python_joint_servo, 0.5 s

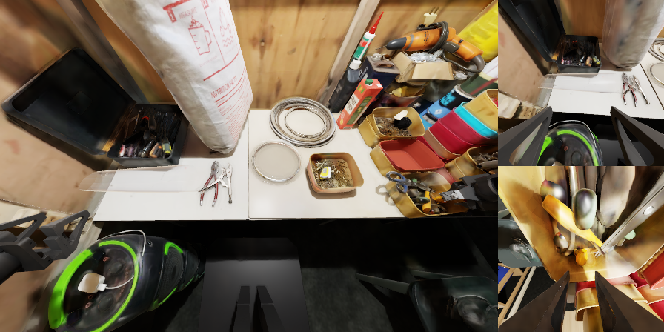R joints -32 80 68 -66 25 43 -10, 376 -690 83, 13 -26 -96, 99 8 11, 39. L joints -46 -16 57 131 54 -21 -50, 283 424 249, 83 5 -55, 6 -100 0, 88. Torso joints 20. Base. Camera 218 28 576, 50 -1 -87, -1 -100 0
right.servo_j([-0.561, 1.401, 1.183, -1.158, 0.434, 0.745, -0.176])
right.gripper.move(0.039)
left.servo_j([-0.804, -0.286, 0.992, 2.290, 0.935, -0.369, -0.874])
left.gripper.move(0.088)
torso.move(0.020)
base.move(0.000, 0.000, 0.000)

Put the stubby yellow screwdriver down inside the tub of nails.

right.servo_j([-0.561, 1.341, 1.183, -1.060, 0.425, 0.721, -0.189])
right.gripper.move(0.038)
